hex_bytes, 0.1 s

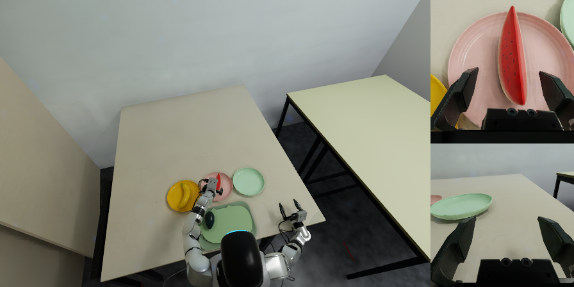R 370 1024 435, -27 -11 96, 96 7 27, 82. L -32 1043 546, 21 64 74, 96 3 -29, 81. Camera 1091, -2 76 65, 100 3 0

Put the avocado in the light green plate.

80080080080080080000084A7606E083682C7E5008
